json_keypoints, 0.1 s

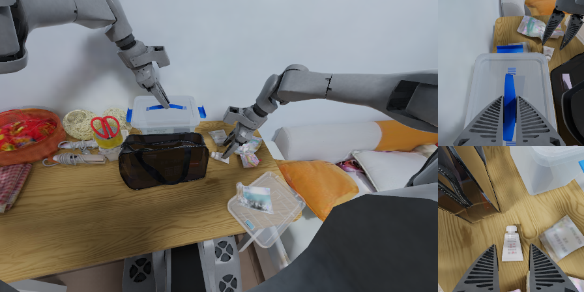R 361 -204 63, 11 32 -94, 95 -30 1, 65. L 526 29 193, 5 -39 -92, -100 -2 -5, 24. Base. Head -15 49. Camera -116 9 633, 64 -24 -73, -21 -97 13
{"right": {"points": [347.7, -243.0, 175.7, 320.2, -191.2, 62.7, 401.3, -216.9, 63.2]}, "left": {"points": [519.6, 75.9, 303.1, 504.1, 28.4, 191.8, 547.6, 29.4, 193.9]}, "base": [0.0, 0.0, 0.000], "head": [-0.259, 0.848]}

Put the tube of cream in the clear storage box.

{"right": {"points": [347.6, -243.0, 175.8, 319.6, -191.1, 62.7, 401.9, -217.1, 63.3]}, "left": {"points": [519.3, 75.3, 306.7, 505.9, 27.6, 195.6, 545.1, 28.5, 197.5]}, "head": [-0.259, 0.847]}
